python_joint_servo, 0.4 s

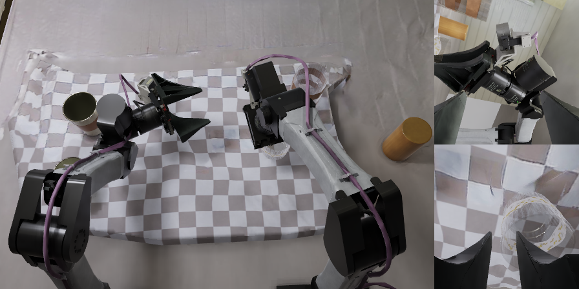R joints 18 103 83 -51 2 5, 360 -138 52, 32 6 -94, 21 -98 1, 27. L joints -11 110 55 55 55 -112, 407 10 156, 41 -91 0, 35 15 92, 87. Camera 7 -23 855, 40 0 -92, -5 -100 -2
right.servo_j([0.315, 1.800, 1.456, -0.895, 0.040, 0.091])
right.gripper.move(0.027)
left.servo_j([-0.191, 1.924, 0.962, 0.955, 0.958, -1.956])
left.gripper.move(0.087)

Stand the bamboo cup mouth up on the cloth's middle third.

right.servo_j([0.314, 1.799, 1.551, -0.987, 0.035, 0.087])
right.gripper.move(0.028)
